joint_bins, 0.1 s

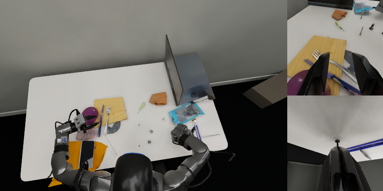R joints -65 -55 87 2 1 79 62, 205 -302 23, -23 -51 -83, 90 -44 1, 1. L joints -25 79 -27 30 -63 -15 -70, 286 235 134, 44 -82 -38, -88 -47 0, 34. Camera 77 -13 1020, 38 0 -93, 3 -100 1

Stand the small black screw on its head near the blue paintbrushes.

126 126 129 124 128 130 129 108 128 128 128 128 128 128 128 108
